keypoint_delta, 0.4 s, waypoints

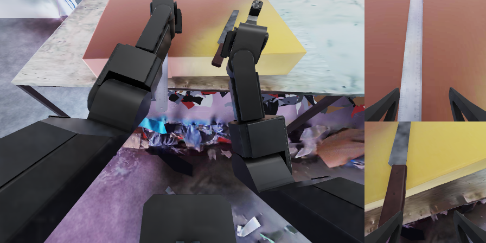R 189 310 449, 24 67 70, 94 1 -33, 64. L -61 319 618, -4 67 74, 100 0 6, 62. Base. Camera 503, -1 86 50, 100 1 0

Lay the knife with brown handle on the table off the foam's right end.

R500500500496500501504500498 L500500500504500500495500500 B519505501
